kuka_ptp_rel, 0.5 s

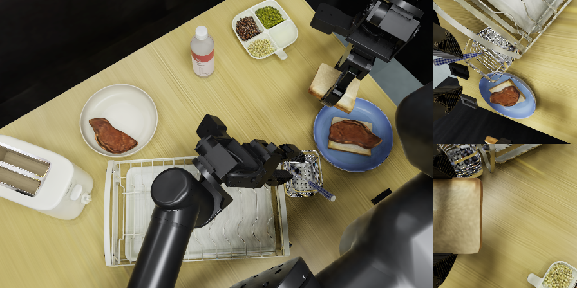R joints -43 -63 61 -114 -112 65 -38, 300 -199 179, 3 23 -97, 50 -85 -18, 90. L joints -14 45 -48 -114 148 36 62, 196 -2 203, -24 -63 -73, 26 -77 58, 39. Camera 107 256 1056, 25 -17 -95, -56 -83 0

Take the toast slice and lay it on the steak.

R: PTP_REL {A1 5.87, A2 2.08, A3 6.79, A4 -3.50, A5 17.81, A6 5.78, A7 -0.77}
R: GRIP(87.2)
L: PTP_REL {A1 -7.52, A2 -9.89, A3 -9.42, A4 20.14, A5 21.19, A6 1.36, A7 15.79}
L: GRIP(40.0)
